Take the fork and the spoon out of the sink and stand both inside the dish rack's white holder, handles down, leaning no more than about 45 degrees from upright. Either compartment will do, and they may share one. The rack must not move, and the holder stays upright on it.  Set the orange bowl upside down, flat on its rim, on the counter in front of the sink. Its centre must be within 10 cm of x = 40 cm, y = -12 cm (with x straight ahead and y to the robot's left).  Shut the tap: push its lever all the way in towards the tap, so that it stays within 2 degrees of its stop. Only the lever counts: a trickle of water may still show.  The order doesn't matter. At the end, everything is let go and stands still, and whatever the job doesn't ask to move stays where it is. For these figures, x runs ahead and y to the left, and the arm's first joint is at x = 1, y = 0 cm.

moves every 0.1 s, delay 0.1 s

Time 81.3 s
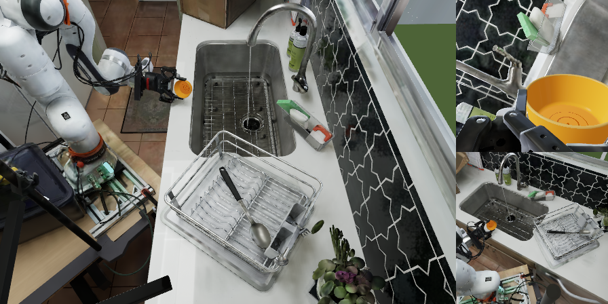C555 R457704470596503473488594468074e367598433

R490490508548503483490
R490495509549503483490
R490501509549502484490
R490506510548502484490
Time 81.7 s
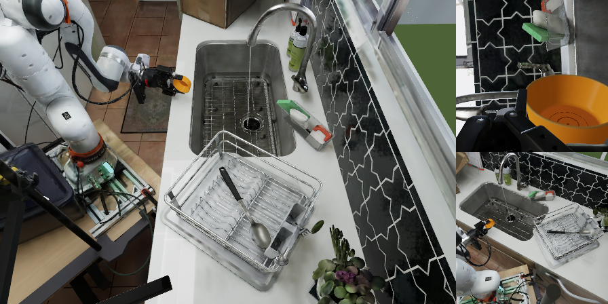C555 R456702472596501472505598520074e368599434

R490509510548502485490
R490510510549502485490
R490511510549502485490
R490510510548502485490
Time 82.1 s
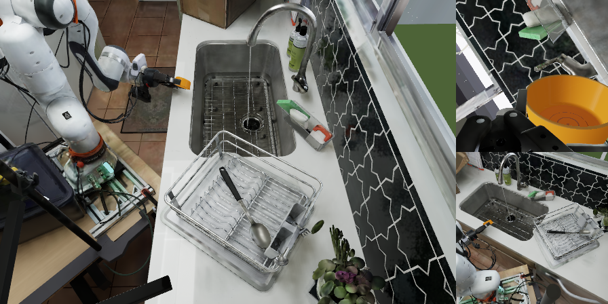C555 R455705475596501472520568570074e373600438

R489510510548501485490
R489509510547501485490
R489510509543502486490
R490510508538502488490
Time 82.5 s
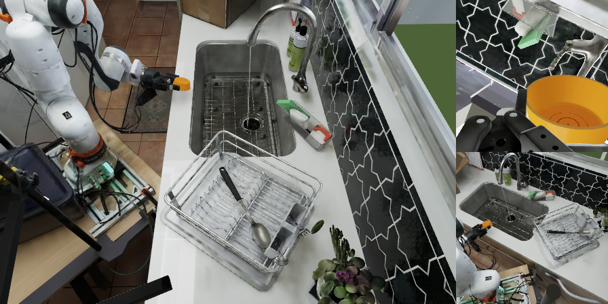C555 R454708478596501472527529592074e377602442

R491511506526502492490
R492512504516502494490
R492515502508501497490
R493518502504501498490
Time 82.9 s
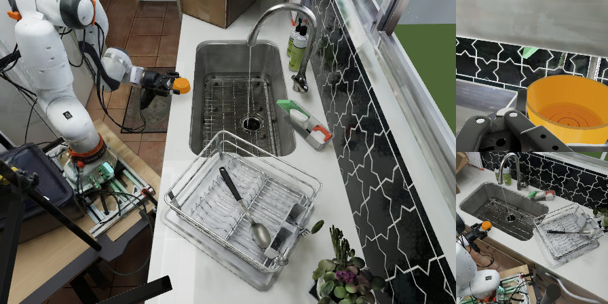C555 R454712479596501471528504596074e381604446

R493519502
R495518502
R496512502
R497506503
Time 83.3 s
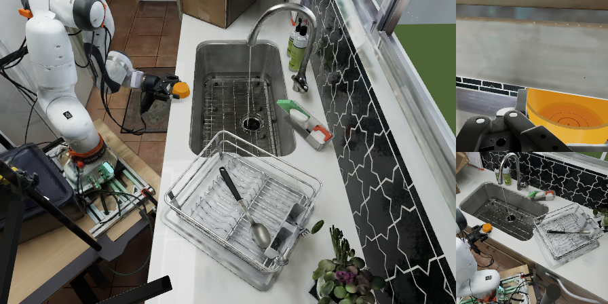C555 R453718478595502470530502595074e385607450

R498500504
R498497504
R498495504498499498490
R497495503498499498490
